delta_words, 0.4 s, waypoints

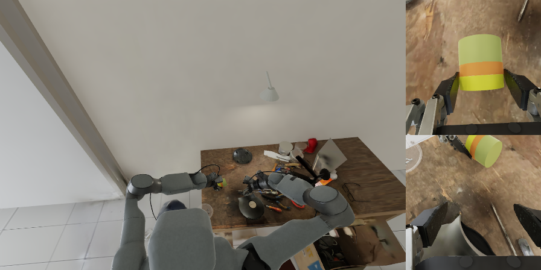R 220 1124 584, -50 82 27, 48 0 88, 85. L 85 1194 655, 45 82 36, 34 21 -92, 56. Camera 1250, -2 72 70, 100 3 0

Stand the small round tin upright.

R right 0 open 1 L left 14 up 4 near 3 tipaway 7 ccw 11 tipright 26 close 2
